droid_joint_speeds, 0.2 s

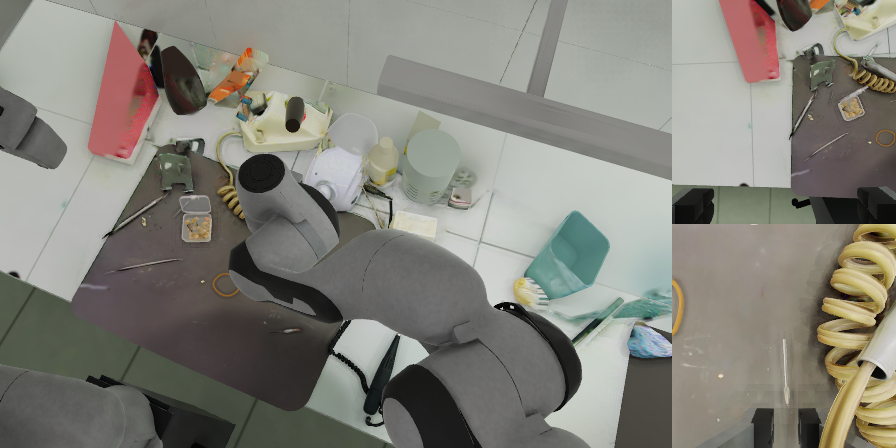R joints 34 52 22 -89 -24 136 14, 415 216 41, -1 0 -100, 99 12 -1, 14. L joints 13 -34 21 -150 12 119 68, 308 553 337, 4 0 -100, 3 -100 0, 78. Camera 112 -33 1105, 33 14 -93, 39 -92 0

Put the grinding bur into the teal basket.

[0.01, 0.03, 0.00, 0.03, -0.01, 0.00, 0.01, 0.79, 0.00, 0.00, 0.00, 0.00, 0.00, 0.00, 0.00, 0.00]
